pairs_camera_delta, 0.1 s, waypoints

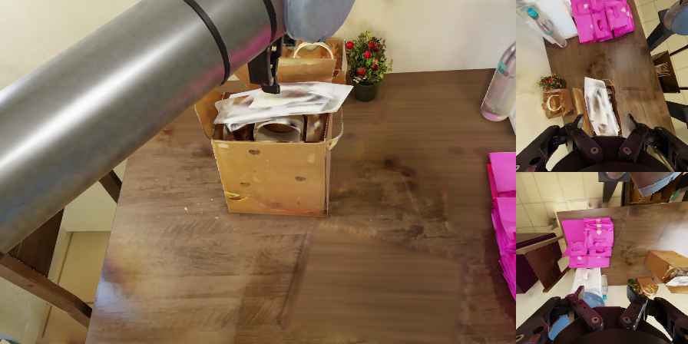R 448 -81 475, 12 12 99, -99 -3 12, 87. L 31 -149 685, 13 52 84, -30 83 -46, 87. Camera 814, -10 -58 -81

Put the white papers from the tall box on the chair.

L: position x=+42 y=+10 z=+15 rotation rx=-3.6 ry=-5.4 rz=-5.9
